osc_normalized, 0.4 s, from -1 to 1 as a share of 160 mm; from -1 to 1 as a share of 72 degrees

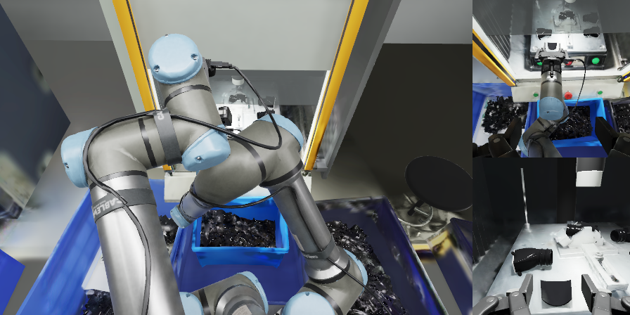R 706 91 36, 97 -7 -25, -7 -100 0, 61. L 381 104 345, 48 -3 -88, -3 -100 2, 87. Camera -139 20 844, 64 0 -77, 0 -100 1

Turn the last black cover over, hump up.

[0.092, -0.004, -0.113, 0.000, 0.000, 0.009, -0.41, 0.000, 0.000, 0.000, 0.000, 0.000, 0.000, -0.99]
